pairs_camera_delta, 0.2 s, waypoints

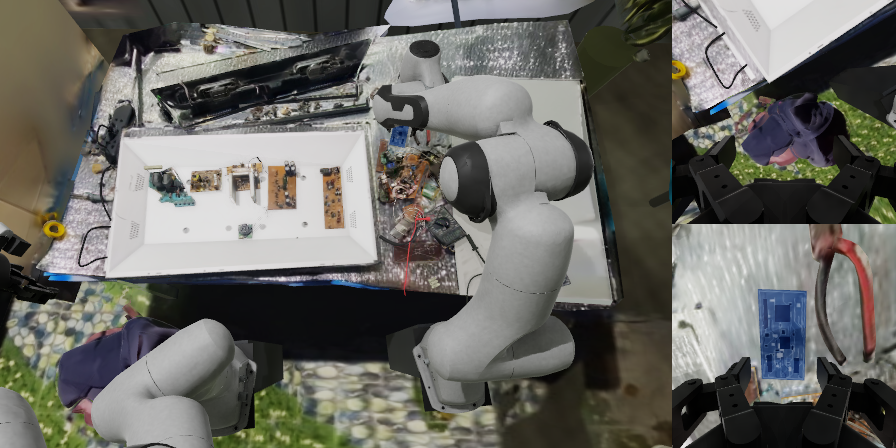R 201 -290 1167, 0 33 94, 97 23 -8, 60. L -593 115 745, -3 29 96, 87 48 -12, 85. Camera 1059, 0 -32 -95

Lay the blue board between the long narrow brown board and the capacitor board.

R: position x=-1 y=+4 z=+16 rotation rx=+0.0 ry=+0.2 rz=+0.1 grip=+1 | L: position x=+0 y=+1 z=+0 rotation rx=+0.0 ry=+0.0 rz=-0.1
